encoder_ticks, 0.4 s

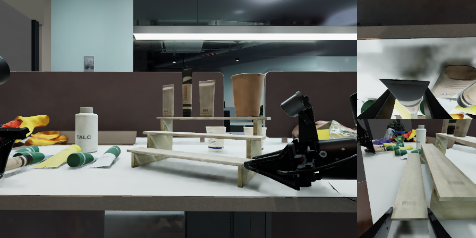R joints 8 120 18 89 -49 -10, 317 -134 39, 54 83 -17, 84 -55 -1, 49. L joints 8 88 46 -25 2 -172, 326 342 20, 37 1 -93, 0 100 1, 34. Camera -38 -5 116, 100 2 0, 2 -100 0
2141,3410,2253,3064,1485,1929,49,2134,3047,2571,1769,2075,91,34

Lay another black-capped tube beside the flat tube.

2141,3410,2253,3064,1485,1929,42,2135,3047,2570,1762,2078,94,27
